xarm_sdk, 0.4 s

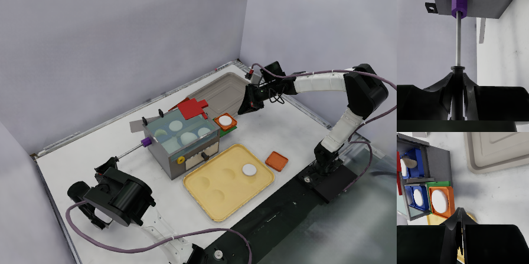R 359 -197 131, 61 46 -64, -8 -77 -63, 0. L 458 336 108, 52 -86 -3, -8 -1 -100, 18. Camera -154 415 903, 52 -39 -76, -61 -80 0
right.set_servo_cartesian([359.1, -197.4, 130.8, -135.7, -25.6, -28.9])
right.set_gripper_position(0)
left.set_servo_cartesian([457.7, 335.5, 107.9, -91.8, -4.0, -148.8])
left.set_gripper_position(171)

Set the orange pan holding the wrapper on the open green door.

right.set_servo_cartesian([363.2, -186.3, 123.6, -132.9, -27.7, -30.1])
left.set_servo_cartesian([457.7, 335.5, 107.7, -91.8, -4.0, -148.9])
left.set_gripper_position(2)
